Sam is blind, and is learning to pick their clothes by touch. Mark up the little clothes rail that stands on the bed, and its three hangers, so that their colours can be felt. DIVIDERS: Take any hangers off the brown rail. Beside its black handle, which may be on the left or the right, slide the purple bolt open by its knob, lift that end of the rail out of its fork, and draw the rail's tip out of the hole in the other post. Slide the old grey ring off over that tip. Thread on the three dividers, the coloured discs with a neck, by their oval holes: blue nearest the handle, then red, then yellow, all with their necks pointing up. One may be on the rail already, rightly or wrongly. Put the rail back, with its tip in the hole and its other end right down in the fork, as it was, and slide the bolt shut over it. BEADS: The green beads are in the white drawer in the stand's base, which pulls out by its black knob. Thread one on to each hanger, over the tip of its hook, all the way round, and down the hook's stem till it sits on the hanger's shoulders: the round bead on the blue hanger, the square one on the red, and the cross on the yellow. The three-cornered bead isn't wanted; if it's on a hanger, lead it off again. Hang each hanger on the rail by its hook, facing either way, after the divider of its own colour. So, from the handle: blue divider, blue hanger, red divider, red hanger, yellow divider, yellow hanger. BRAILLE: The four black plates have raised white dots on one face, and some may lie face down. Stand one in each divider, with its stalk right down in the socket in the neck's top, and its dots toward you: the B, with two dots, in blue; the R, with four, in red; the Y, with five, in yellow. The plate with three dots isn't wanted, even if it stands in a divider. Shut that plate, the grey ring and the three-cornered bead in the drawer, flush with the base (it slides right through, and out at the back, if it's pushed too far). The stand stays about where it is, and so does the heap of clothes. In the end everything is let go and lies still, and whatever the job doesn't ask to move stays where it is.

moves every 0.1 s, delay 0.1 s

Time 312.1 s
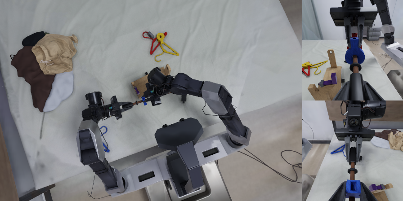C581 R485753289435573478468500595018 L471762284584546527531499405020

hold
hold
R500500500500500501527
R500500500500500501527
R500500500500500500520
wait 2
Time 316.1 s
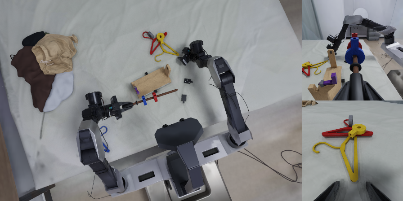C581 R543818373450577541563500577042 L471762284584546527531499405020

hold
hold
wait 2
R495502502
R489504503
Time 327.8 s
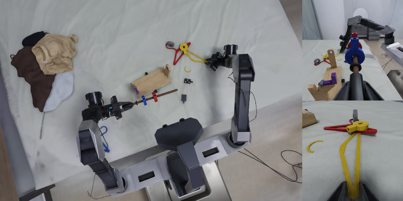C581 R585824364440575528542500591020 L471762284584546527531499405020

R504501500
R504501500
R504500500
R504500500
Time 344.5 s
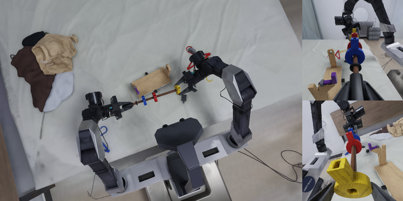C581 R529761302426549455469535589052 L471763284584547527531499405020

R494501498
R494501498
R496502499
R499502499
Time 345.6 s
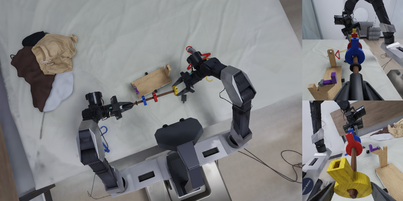C581 R526761301426550455469535589052 L471763283584547527531499405020

R478501492500500500490
R474501490
R476500491
R480500493
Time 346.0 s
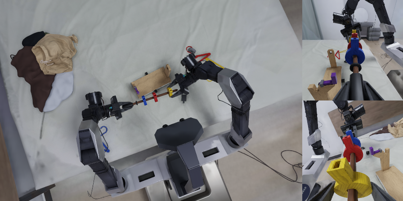C581 R518761299426550456471535589052 L471762284585546527531499405020

R488500496
R495500498
hold
hold
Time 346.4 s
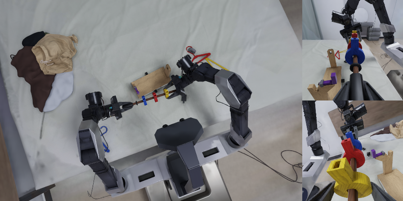C581 R514761297426550455470535589052 L471762283585546527531499405020

hold
R499500500499500501523
R499500500500500501523
R500500500500500500519
hold
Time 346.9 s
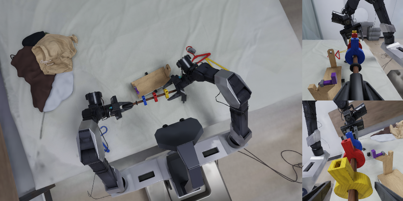C581 R514761297426550455470535589071 L471762284584546527531499405020

hold
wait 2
R506495504
R512490508
R519486514
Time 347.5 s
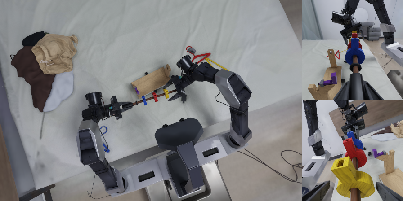C581 R515761297427550454469536588073 L471762284584546527531499405020

R523483517
R533482523502503501500
R541481528504505500500
R543492539509512498500 L495493494500499501490
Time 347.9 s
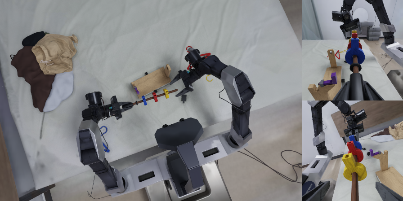C581 R526755303426550455469535589073 L471762284584546527531499405020

R541501546514516497500 L490486488499497503490
R539516546516518496500 L484485506498493506490
R537525543516518496500 L481488525498491507490
R536533535515517496500 L485498538500492506490
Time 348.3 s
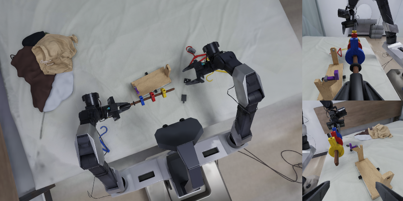C581 R540758320421559481489518598073 L467758284580552530537498407020

R536538530514517496500 L490509540499494504490
R530535519509513497500 L495521540499496503490
R523531511506509498500 L499527538499497502490
R513519505503505499500 L501535531498498501490
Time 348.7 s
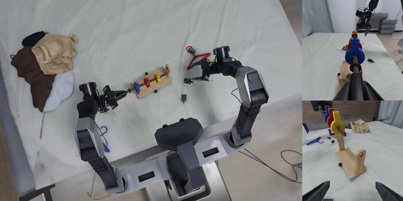C581 R552772330423563506509501600073 L462760300573557538545501411020

R506509501 L501540526499498500490
R502501501 L500539515
R502500501 L500535507498500500490
R502500501 L500521502
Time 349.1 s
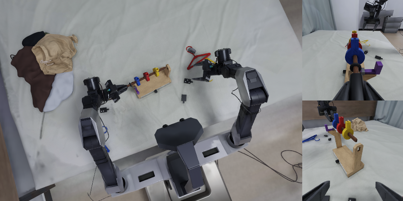C581 R554775331423563509512500599073 L462773309572557540548501412020

R502500501 L500510501
L500502501
hold
hold
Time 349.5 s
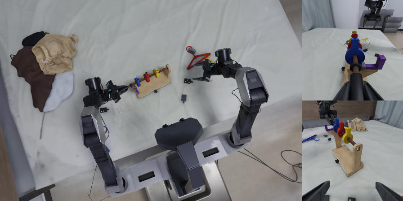C581 R554775331423563509512500599073 L462777309572558538548499412020

hold
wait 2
L504501499
L509501498
L508499498
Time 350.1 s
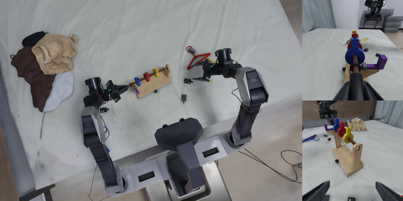C581 R554775331423563510512500599073 L462777310572558539548501412020

L505498499
L502499501
L504499502
L506499504
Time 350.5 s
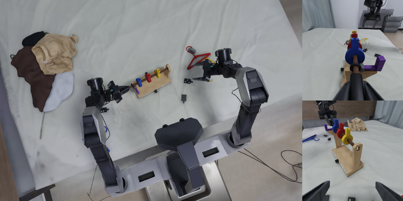C581 R554775331423563510512500599073 L464778309572558539548500412020

L507499504
L507500503
L506501503
L504501502
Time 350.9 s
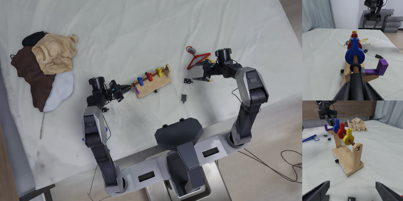C581 R554775331423563510512500599073 L466777310572558539548500412020

L502501501
hold
hold
L506500502
L511500505
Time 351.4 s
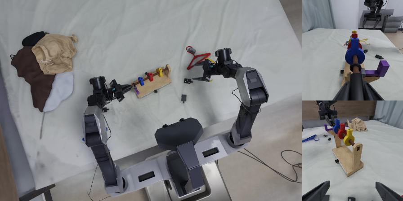C581 R554775331423563510512500599073 L467777311572558539548500412020

L508503504501501499490
L503507501502501497490
L499512500501500496490
L498513500502501495490
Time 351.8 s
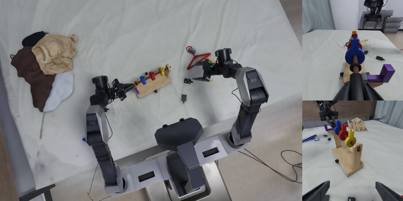C581 R554775331423563510512500599073 L470779312573556540547501412020

L498515499502501494490
L498516499502501494490
L498513500501501495490
L499512499500500496490
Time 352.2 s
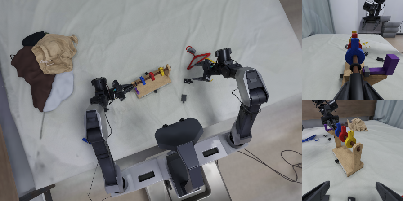C581 R554775331423563510512500599073 L469783312577549541546501411020

L499508499
L499504499
L499502499
L499502499
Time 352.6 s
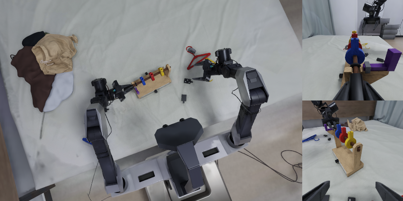C581 R554775331423563510512500599073 L469785313579546541546501411020

L500502498
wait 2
R499510509496507495494 L499500500500500500517
R499520517492514490494 L499500500500500500517
R497529526490522487500 L494497496500500501513
R498536530488528484500 L488493493
R497536531491531485500 L489476493499498502500
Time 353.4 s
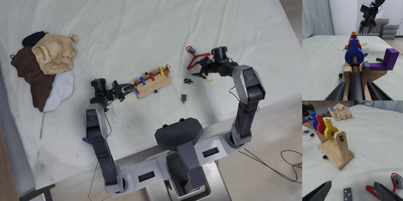C581 R556784340440577521541508591068 L468785312579546540545500411035

R497535530493533487500 L494462493498497503500
R497531528497533489500 L509454490497490507500
R497529527499534490500 L521454486496483510500
R495525525503534493500 L528463479499482507500
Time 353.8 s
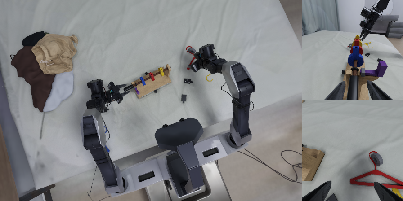C581 R558796353472588538583502556068 L466775308570555546557497418035

R494523523506534494500 L524475477502480504500
R494520520509534496500 L519495475502480501500
R493518518512533497500 L517506476503481499500
R492516515515532499500 L518515493502488499500
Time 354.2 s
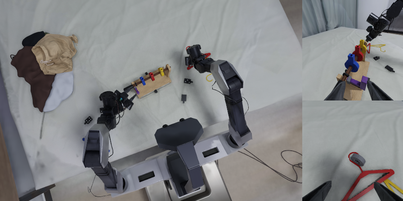C581 R559802364504583555600492504068 L473768301549558565580500440035

R491515513517531501500 L520521508501497500500
R493518510516525502500 L516520515
R494523510514519502500 L512519511
R498520507507510501500 L504511509498500500482
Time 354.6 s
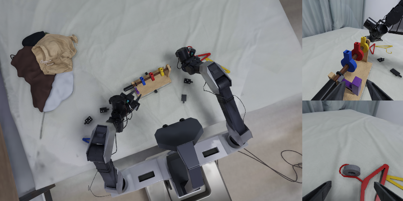C581 R559806370530569566592499460068 L479775303545557569584500445035

R500515504 L498505509499500500482
R500507502 L494502512500500500491
R499501503 L491502514
R499499502 L490502514
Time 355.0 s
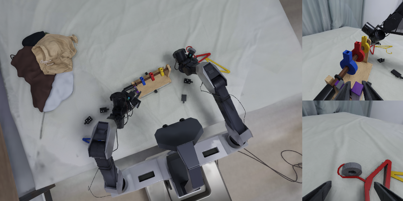C581 R559811371534566567589500455068 L479776306547556568583499444018

L491502512
L494501507
L496501503
L497501501
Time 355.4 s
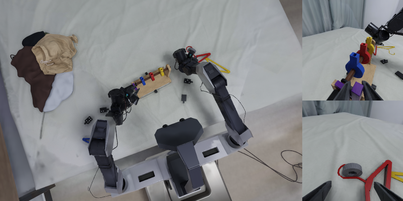C581 R559811372533566567589500455068 L478776310546556568583499445018

L497501501
L497501501
L498501501
L498501501
L498501500
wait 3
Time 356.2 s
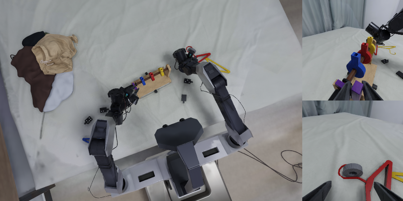C581 R558811372533566567589501455068 L477776310546556569583499445018

hold
R502505505500499500500 L498498496499500501511
R505510510500498500500 L497495493499500501511
R510518516 L497489490501500499506
R513524519499499499500 L497487487
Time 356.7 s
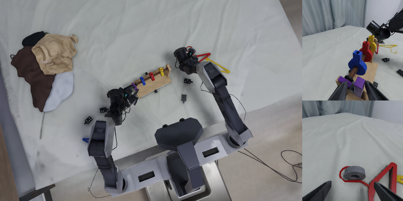C581 R559812375531566568590501457068 L475776309544558569584500446028

R512523516 L497488488
R510520511 L498488490
R506514506 L501491494
R504510503 L503495497
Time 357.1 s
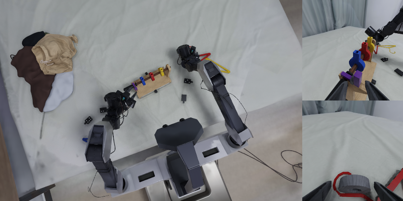C581 R563819381531566568591501458068 L473773305543557569585500447029

R502506501499500499460 L504497499
R501503500499500499460 L504498499
R501502499499501500460 L504498499
R501502499499501500460 L504498499
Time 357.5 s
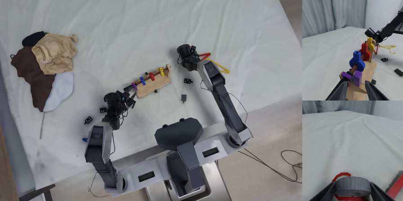C581 R563820382531566568591500458049 L473773305544557570585500447029

R500502499500500500460 L504498499
R500502499500500500460 L502498500
R501502499 L501499500
hold
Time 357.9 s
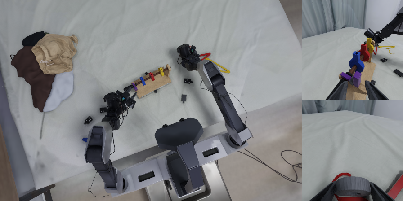C581 R563820382531566568591501458049 L473772305544557569584500446029

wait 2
R500494499
R499487498
R496471493498499501490
R491455490497497503490
R480455471492493508490
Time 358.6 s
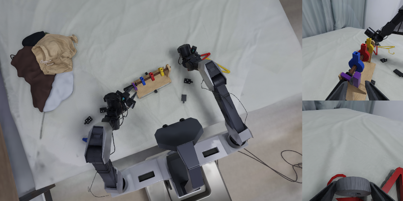C581 R564817379532569565591498458049 L473772305544557569584500446029

R470463452488490512490
R468478439483489511490
R468488437482489511490
R470495437481490511490
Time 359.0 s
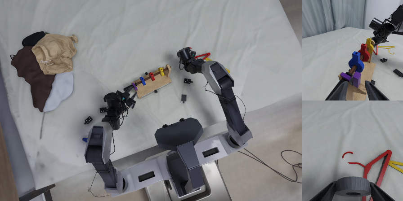C581 R554808360513585552595504470049 L473772305544557569584500446029

R472499435481491510490
R474501435480492509490
R475503433479492508490
R477504433477492507490
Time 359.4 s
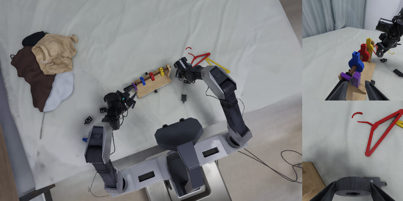C581 R544810334496597525597510479049 L473772305544557569584500446029

R479505432476493506490
R480503432475495505490
R480502432474495504490
R480504431472495502490
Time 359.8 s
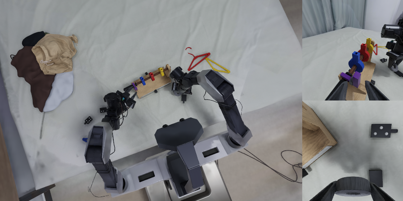C581 R536811307486598489598512482049 L473772305544557569584500446029

R480505431471496501490
R477513434469497499490
R475520436467497497490
R482533459477498497490
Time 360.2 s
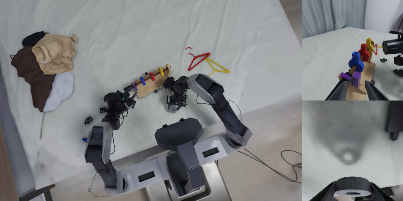C581 R527813280485584448598506481049 L473772305544557569584500446029

R491541478488499497490
R498531492495500498490
R500519497
R499507501
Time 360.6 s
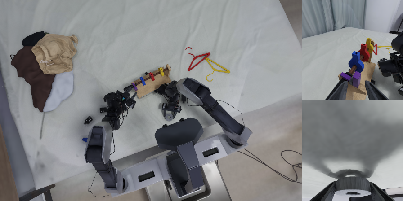C581 R524825271488574434598500482049 L473772305544557569584500446029

R498502502
R499502501
R499502501
R499501501
R499502501
R499501501
hold
R499501501501500501516
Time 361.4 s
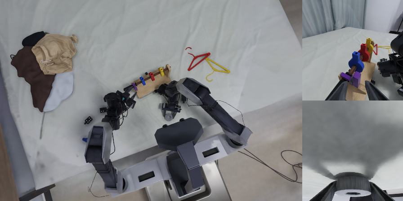C581 R524826271488574434598500482049 L473772305544557569584500446029

R499501501501500501516
R501494507501500500513
R505487512
R502479519506496502468
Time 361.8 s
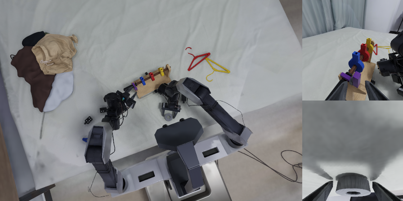C581 R524825273488575435598501482063 L473772305544557569584500446029

R498473524512492505468
R490479525522486509481
R485489525529482511500
R481491520530481511500
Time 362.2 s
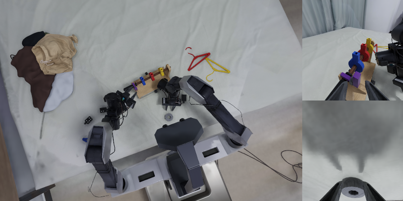C581 R523821284491588454600509498033 L473772305544557569584500446029

R480490520531482510500
R478486522532483509500
R477481523533485509500
R476474523534487508500
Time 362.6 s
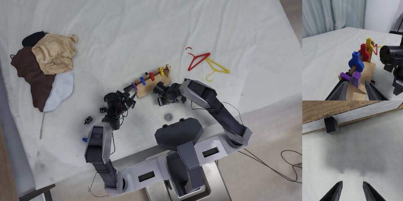C581 R516820295487599498595513529033 L473772305544557569584500446029

R477469523534489507500
R480475518528492506500
R486483514522495504500
R493492505510497502500
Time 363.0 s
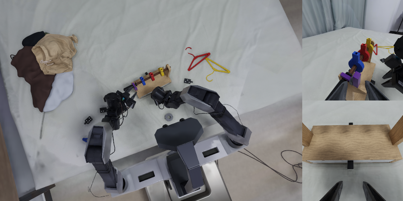C581 R508811307478589541589501545033 L473772305544557569584500446029

R497498497
R499499496
R499499495
R499499496
R499499496
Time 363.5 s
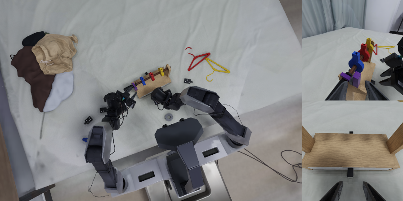C581 R507810308477586546589500545033 L473772305544557569584500446029

R500499497
R500499498
hold
hold
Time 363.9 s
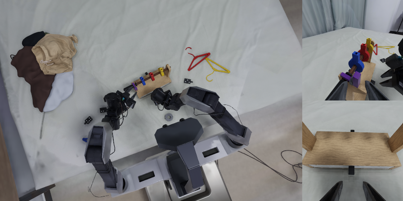C581 R507810307477586545589500546033 L473772305544557569584500446029

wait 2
R498504503
R496509506
R495515510
R496521511
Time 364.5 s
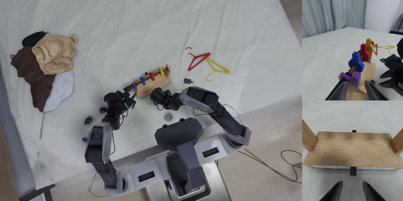C581 R506811308475586544588500548032 L473772305544557569584500446029

R496524512
R496524512
R497521511
R498518509
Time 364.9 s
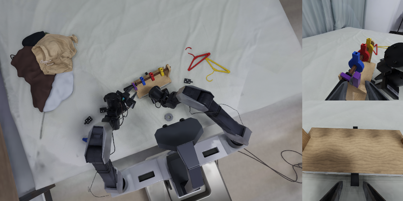C581 R503818311476586544588500548032 L473772305544557569584500446029

R499511506500501500474
R501506504500501500474
R501503503501501500486
R500502501500500501493
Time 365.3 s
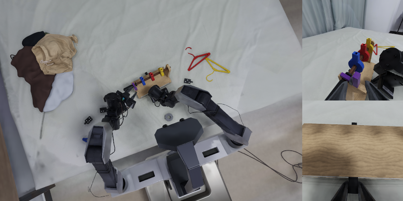C581 R503822313476586545588500547014 L473772305544557569584500446029

R500502501500500501493
R499501502500500501493
R502500496
R505500489
